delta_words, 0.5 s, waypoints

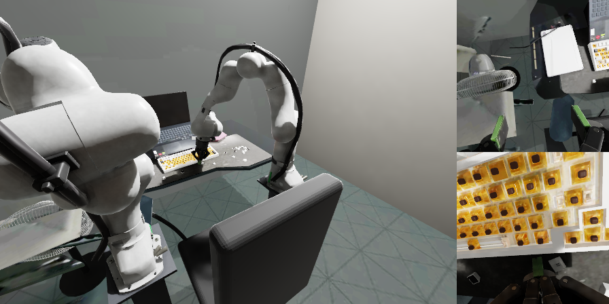R -195 670 1060, -22 97 -12, 85 25 47, 0. L -592 285 721, -26 87 41, 85 1 52, 87. Camera 689, 0 49 87, 100 0 0

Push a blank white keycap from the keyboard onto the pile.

R right 61 up 3 away 34 tipaway 0
